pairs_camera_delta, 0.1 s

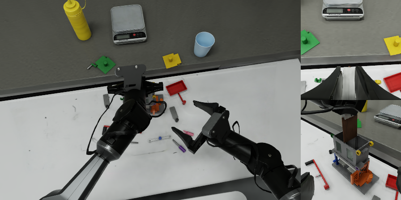R 109 51 588, -71 -41 57, 65 -70 30, 98. L -46 -70 626, -4 -50 87, 100 -6 1, 13. Camera 794, 0 -38 -92

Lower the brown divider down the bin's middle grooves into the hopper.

R: position x=+0 y=+0 z=+0 rotation rx=+0.0 ry=+0.1 rz=+0.0 grip=+1 | L: position x=+0 y=+2 z=+7 rotation rx=-0.2 ry=-0.3 rz=+0.0 grip=-13
